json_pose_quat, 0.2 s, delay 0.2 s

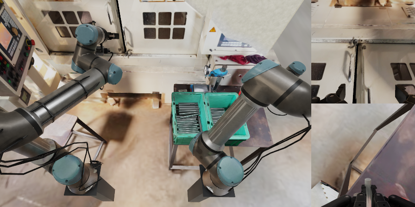R 493 -717 35, 3 11 -99, -55 83 8, 11. L 639 240 397, 78 0 -63, 0 100 1, 87. Camera -192 -21 1044, 54 0 -84, 1 -100 1
{"right": {"position": [0.493, -0.717, 0.035], "rotation": [0.030, -0.284, 0.957, 0.050], "gripper": 0.011}, "left": {"position": [0.639, 0.240, 0.397], "rotation": [0.432, 0.002, 0.902, 0.003], "gripper": 0.087}}

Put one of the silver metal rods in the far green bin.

{"right": {"position": [0.421, -0.701, 0.078], "rotation": [-0.058, -0.044, 0.997, 0.013], "gripper": 0.000}}
